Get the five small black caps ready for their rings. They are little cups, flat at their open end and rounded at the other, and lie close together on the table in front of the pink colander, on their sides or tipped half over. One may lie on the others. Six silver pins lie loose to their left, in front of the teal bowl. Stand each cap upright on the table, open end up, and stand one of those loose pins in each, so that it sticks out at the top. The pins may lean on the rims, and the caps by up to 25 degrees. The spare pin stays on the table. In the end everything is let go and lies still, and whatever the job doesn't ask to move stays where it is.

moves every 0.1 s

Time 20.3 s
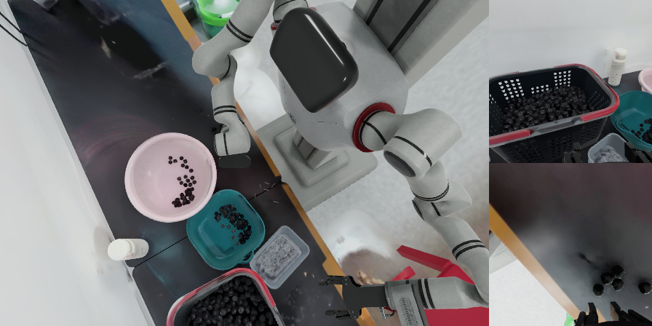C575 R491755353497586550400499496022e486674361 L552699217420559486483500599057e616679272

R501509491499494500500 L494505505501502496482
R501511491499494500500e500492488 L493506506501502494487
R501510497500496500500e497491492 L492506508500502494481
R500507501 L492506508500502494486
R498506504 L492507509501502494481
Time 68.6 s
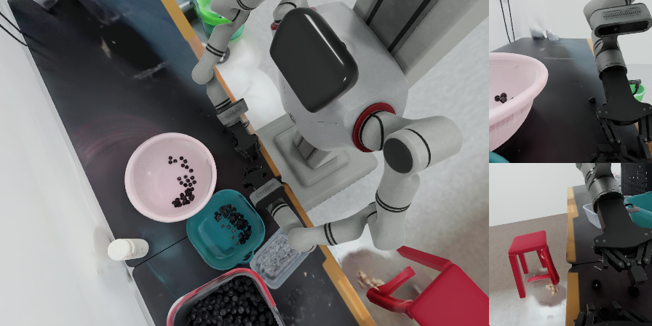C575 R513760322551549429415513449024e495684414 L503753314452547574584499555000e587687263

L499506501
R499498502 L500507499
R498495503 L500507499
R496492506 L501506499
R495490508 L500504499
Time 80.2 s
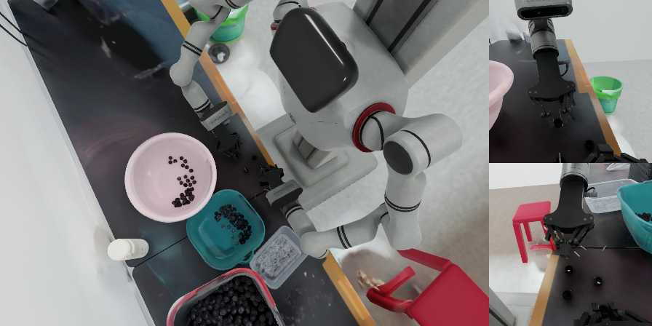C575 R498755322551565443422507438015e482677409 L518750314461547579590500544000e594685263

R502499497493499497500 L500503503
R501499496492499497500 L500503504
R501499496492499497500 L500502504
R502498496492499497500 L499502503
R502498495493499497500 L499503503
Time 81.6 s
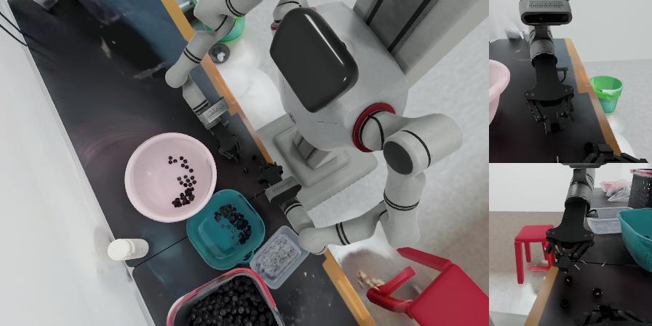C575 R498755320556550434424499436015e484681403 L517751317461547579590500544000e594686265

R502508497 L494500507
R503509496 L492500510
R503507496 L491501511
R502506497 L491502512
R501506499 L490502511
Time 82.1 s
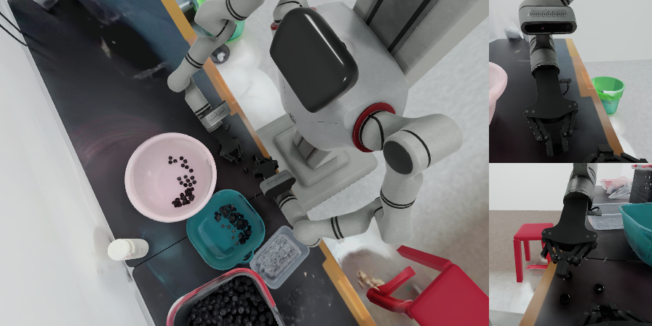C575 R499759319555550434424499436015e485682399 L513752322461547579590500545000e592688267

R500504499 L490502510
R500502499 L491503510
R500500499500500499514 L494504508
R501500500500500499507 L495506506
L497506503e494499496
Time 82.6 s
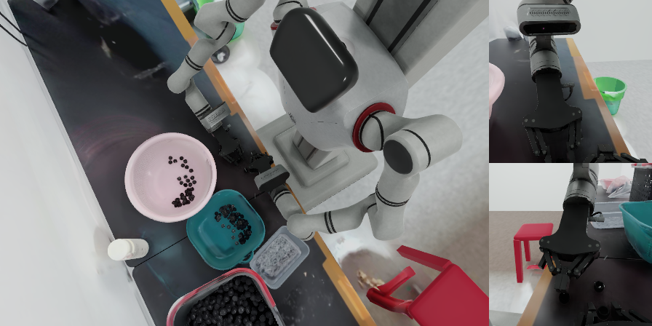C575 R499760319556550434423500436023e485682397 L510754327461547579590500544000e588689268

L499504501e495498494
R499497501 L500506497
R498495503 L501508497
R495492506 L500505498
R494490508 L499503499
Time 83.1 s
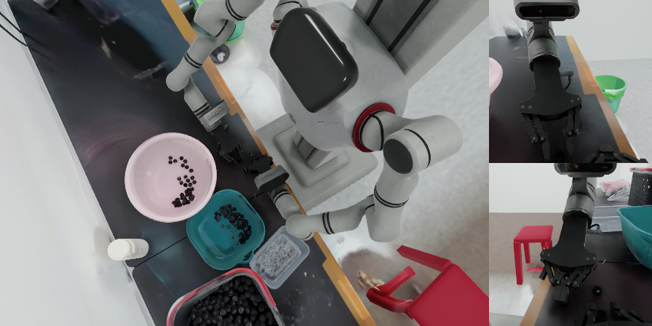C575 R498757319556549433423500436022e485682400 L510757326461548579590500544000e587689267

R494492510501498504500 L500501499501500500514
R494496511501497507500 L500500500501500500508
R493499511501497510500 L500499500500500500505
R494500512501496512500 Le498497493
R493500513501495512500 L500497499e500496491
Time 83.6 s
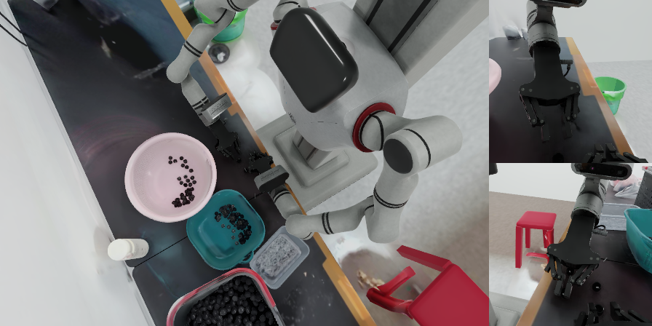C575 R497754322553556436428490432022e485680409 L510757327461547579590499544007e586689267

R492500513501496512500 L500496496
R493500513501495512500 L500493496
R494501513501495511500 L502492495
R493502513501495511500 L505495490498499497500
R493502513501495511500 L507498487497498494500
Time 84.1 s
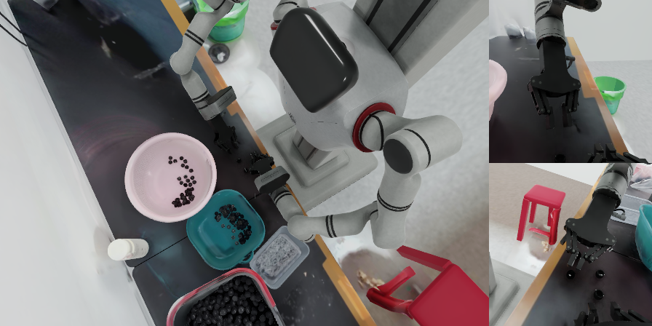C575 R493753328545567441439475425022e484676417 L511753324461549578589497546007e589686263

R493502513502494511500 L507501484495497493500
R494502512502494511500 L507502485494497492500
R494502512502494512500 L507503485494497492500
R493502512502494511500 L507503484494496492500
R493503513502494511500 L507503484493496492500
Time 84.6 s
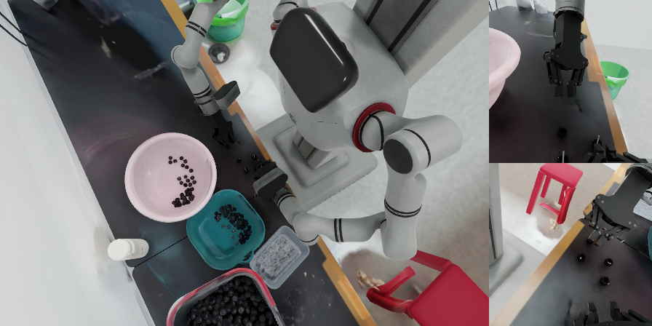C575 R491754333537576447454465418022e483672422 L514754317465561571584487553007e593682257

R493503512502494511500 L507503485493496492500
R494502512502493511500 L507503485494496492500
R493502512502493510500 L506503484494496493500
R494503511503493510500 L506503484493496493500
R495502510503493510500 L507503485493496493500
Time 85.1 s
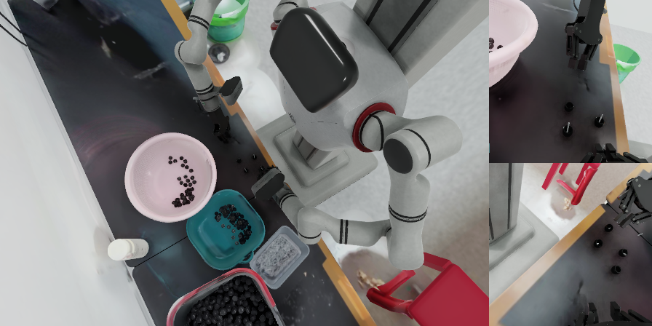C575 R488755338528584454471461412022e482669425 L518755310469573561576481562007e594679252

R496501508502493510500 L507503485493496493500
R495502508503493510500 L507504485493495492500
R496502507503492510500 L507504486493495493500
R496501506503492510500 L507504486494496493500
R496501506504492510500 L507504487494495493500
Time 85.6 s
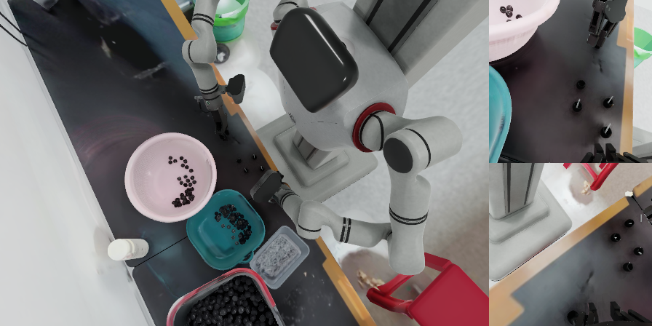C575 R487755341518590461490462408022e481667425 L521757304474583549565478572007e593677250

R496501506504492510500 L505503487493495494500
R497501505504492510500 L505502490493495494500
R498501504504491509500 L505502492493495493500
R498500503503491509500 L503501494493495494500
R498500503504492509500 L502501494493495494500
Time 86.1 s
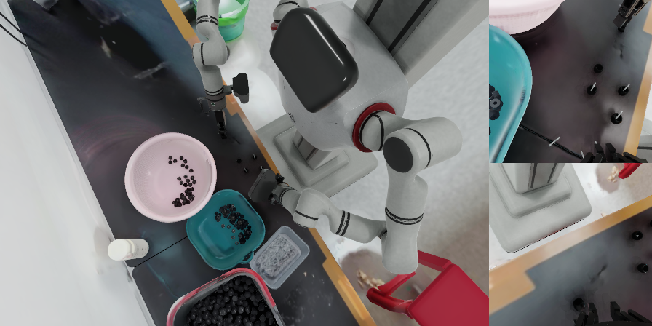C575 R485755343508595469510468406022e478667422 L523758299480591536553480582007e589678250

R498501504504492508500 L503502495493495494500
R498500502504491508500 L502501495493494495500
R498501503505491508500 L502501496493494495500
R499500502504491508500e498507488 L502501496493494495500
R498500503505491508500e499507488 L502500496493494495500
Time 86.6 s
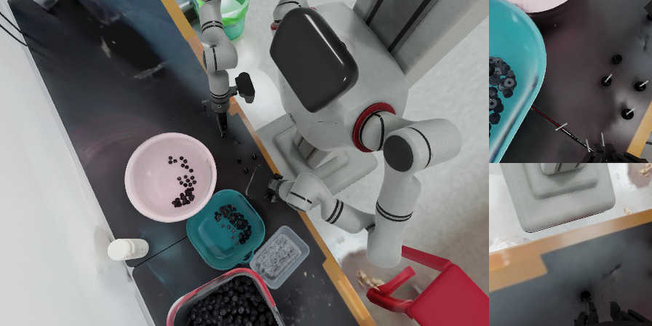C575 R484756345498597477529479407022e476669416 L524758297485596522540485590007e583681254

R499500503505492508500 L502500495493494495500
R498500502505491508500 L501501495493494495500
R498500502505491508500 L502501496493494495500
R498499502505491507500 L502501496492494496500
R499500502506491507500 L502501495492494496500
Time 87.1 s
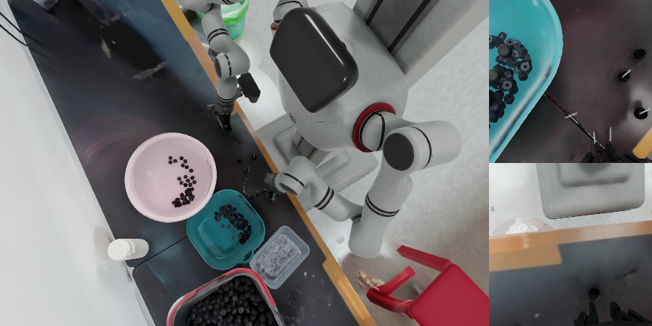C575 R483756347487598486545493411022e475671409 L525759295492599508527494596007e576685259

R498500502505493506500 L502500495493495496500
R499499501504494505500 L502500495494495497500
R498500502503496503500 L501500497497497498500
hold
hold
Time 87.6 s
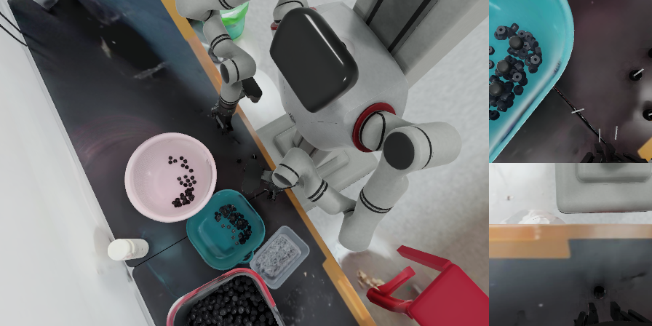C575 R482756347483598490552500414022e474672404 L526759293495600502521500598007e571686262

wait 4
R504502502 L495501501
R507503504500501500500 L490502502
R509505505 L487502504
R509507505 L486503504
R505508502 L488504504e486494495
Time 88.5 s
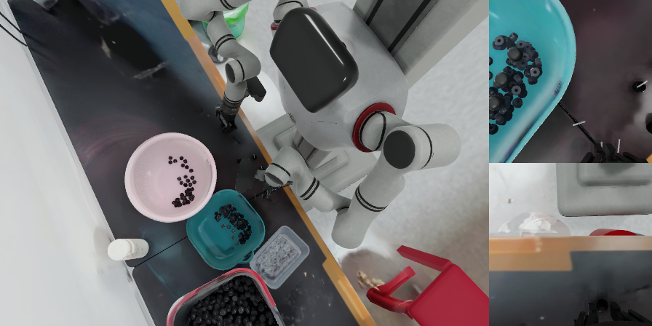C575 R486758350483598490551500414022e476673405 L521760294496600501521499598007e567686263

R501508499 L490506503e487493493
R499507499 L494506500
R500507499 L498505499
R499505499 L500505499
R499504499 L500504499
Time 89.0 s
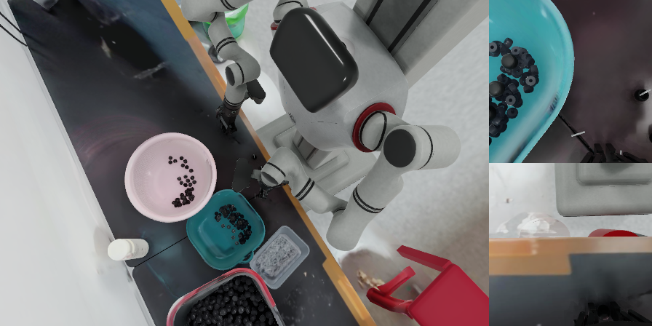C575 R485762349483598490551500414022e477674405 L519763295496600502521499598007e564684262

R500502499499500501488 L500504499e497495493
R500500500499500500488 L499504499e495494492
R501500500500500500493 L499503499500500500494
R499500500500501500495 L500503499500500500495
R500497500500501500495 L500502501
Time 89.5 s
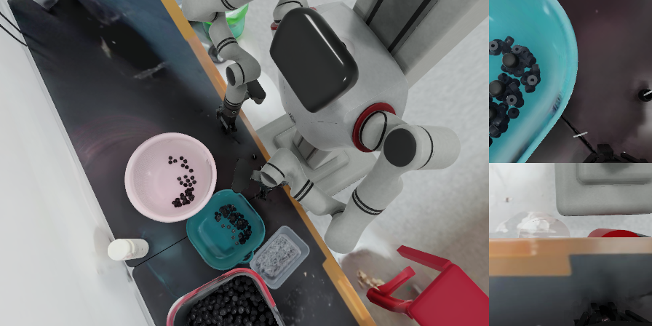C575 R486762349482598490551500414015e477674405 L519763294496600501521500598000e563683260

R501494500 L500502501
R501490500500500500505 L500500501
R501487500 L500497501e496494493
R502488498497504498500 L500493501e494493492
R504491496495507496500 L499490499
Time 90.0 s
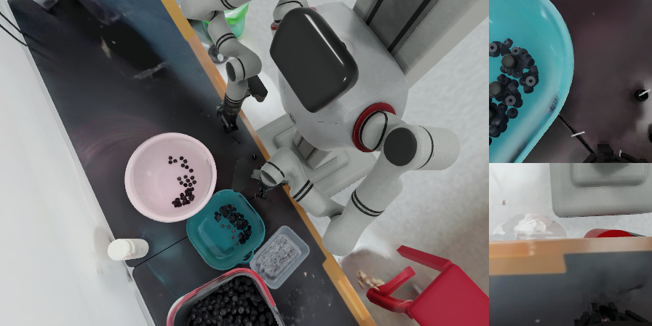C575 R487757348484598487548497413015e477674406 L519762295496600502522499598000e562681258

R506494496493510494500 L498490502502500502500
R508495494492512493500 L495491504504500503500
R508496494493512492500 L495493506506501504500
R508497493493512491500 L494493507507502505500
R508498494493512491500 L494494507508501505500
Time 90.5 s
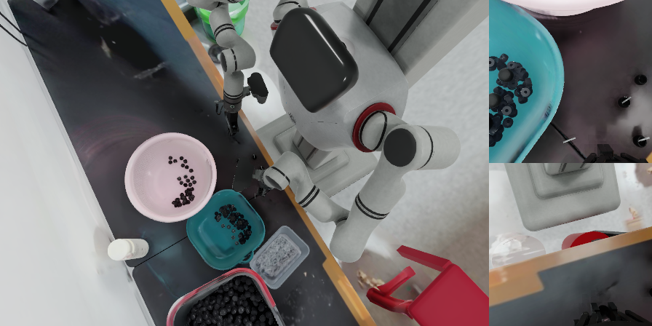C575 R492755344495597476528479406015e480674415 L516757298489599511524492597000e565681255

R509499494493512491500 L493495508508501505500
R509500494493512491500 L493495508508502505500
R508500494493512490500 L493495509507503506500
R508501494494512490500 L493496508507503506500
R508501494495512490500 L493497509507503506500
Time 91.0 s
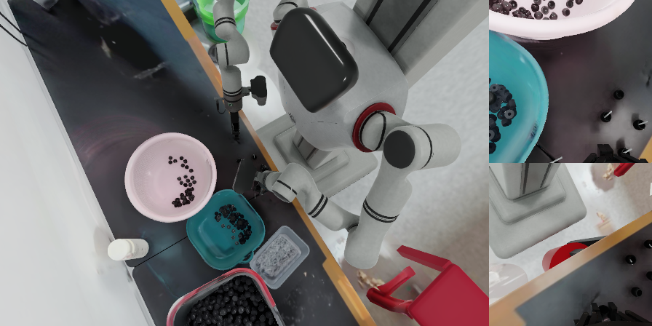C575 R497755340505593465503464407015e486674423 L513755304481595525532482593000e572680252

R508501494495512489500 L493498508507503506500
R506501494495512489500 L494498508507503506500
R505501496495512489500 L494498506507503506500
R505501496495511489500 L495499505507504506500
R504501497496511489500 L496499504506504506500
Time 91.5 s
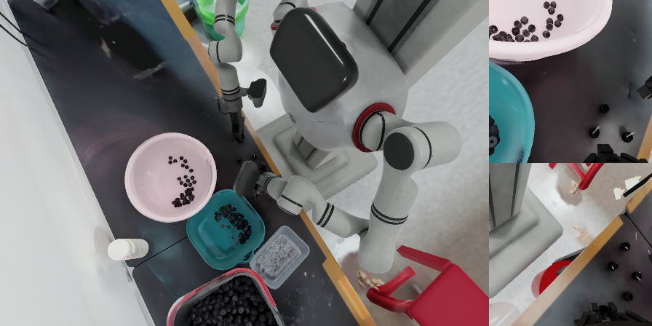C575 R501755337516587454477458412015e491673428 L509754308473588539542475587000e579679250

R504501497496511488500 L496499504506504507500
R503501498496510488500 L497499504506505507500
R502500498496511488500 L498500502506505507500
R502500498496511487500 L498500502506505508500
R502500498497510487500 L499500502505504508500
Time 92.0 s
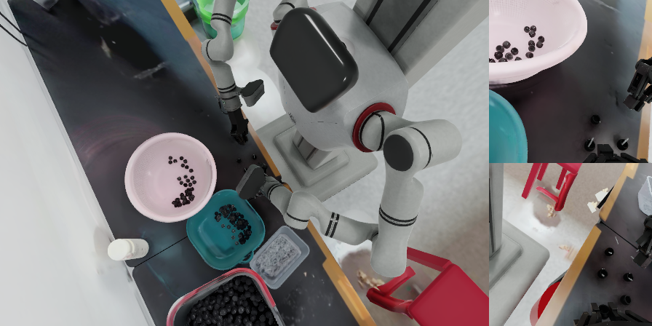C575 R503755335526579444452460422015e493672431 L507753310465579551556474578000e585677249

R501500498498510487500 L499500502505504508500
R502499498497510487500 L498500502505505508500
R502500498497510486500 L498500501505505508500
R503499496497509485500 L498499502505505509500
R503499496498509485500 L497499502505505510500e510508511
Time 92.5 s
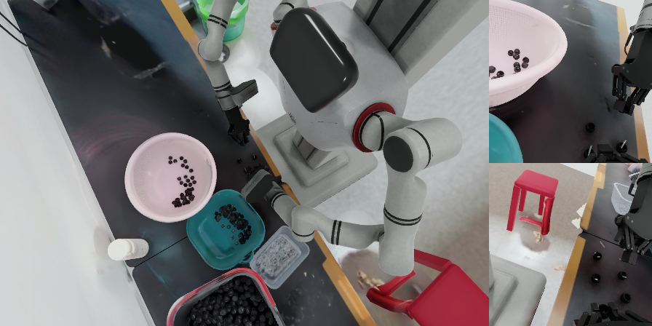C575 R504756334534569436432471433015e495673431 L506753311459567562570480568000e589678250

R504498496498509485500 L497498503505505510500
R504498496498508485500 L499498505505505510500
R504499496498507485500 L499498505504505510500
R504498496498507485500 L498498504504505511500
R504497495498507484500 L497498504504505512500
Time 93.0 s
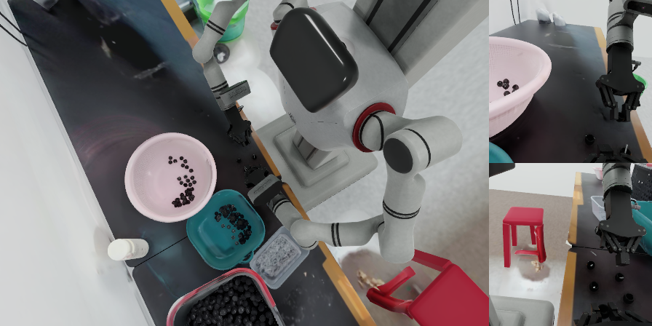C575 R505756333542557429418490444015e498678427 L505752313454554570581493558000e590682256

R504498495498506486500 L498498504503504510500
R504498495498504489500 L499498505503504509500
R503498497499502494500 L499499503502502505500
R501498498
R500498499
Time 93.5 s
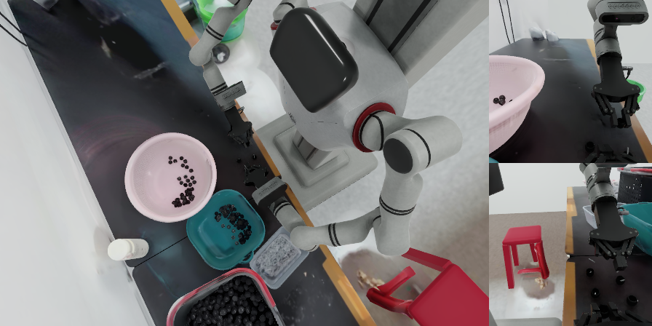C575 R507755332545550426415500448015e498680424 L504752314452547574584500555000e589685260

hold
hold
hold
R499504500 L497499503
R498508501 L494499506
R499508500 L491501509
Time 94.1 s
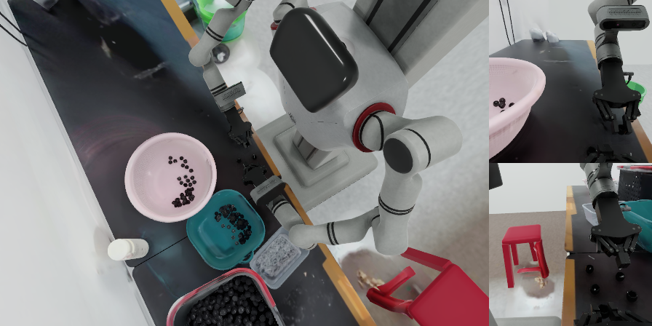C575 R506757333545550426414500448015e498681423 L502751316451547574584500555000e588685260

R500506499 L491503510
R500505499 L491504510
R500505499 L491504509
R500504499 L491504509
R501502499 L491504509
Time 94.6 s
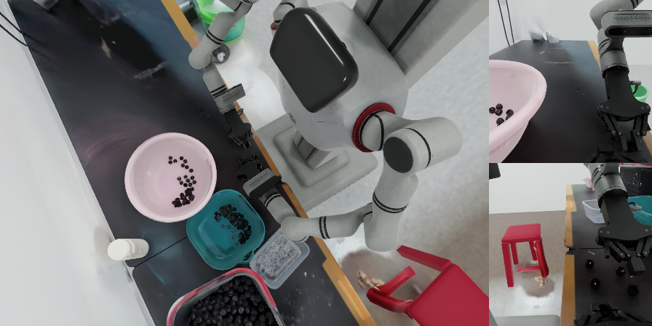C575 R506760333545550426414500448015e498682421 L497752321451546574584500555000e584687262

R500501499500500500514 L494506507
R500500499500500500507 L495507505
L498507502
L499506501
R499497501 L500507499
